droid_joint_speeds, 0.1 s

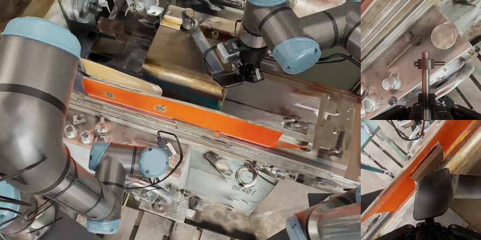R joints 112 -96 115 -108 -90 88, 344 -149 506, 0 0 -100, 91 41 0, 0. L joints -3 -64 146 -160 -75 140, 188 138 198, 26 19 -95, -77 -55 -32, 11. Camera -177 20 1315, 43 0 -90, 1 -100 1

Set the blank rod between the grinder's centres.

[0.00, 0.00, 0.00, 0.00, 0.00, 0.00, 1.00, 0.00, -0.01, 0.00, 0.00, 0.00, 0.00, 1.00]
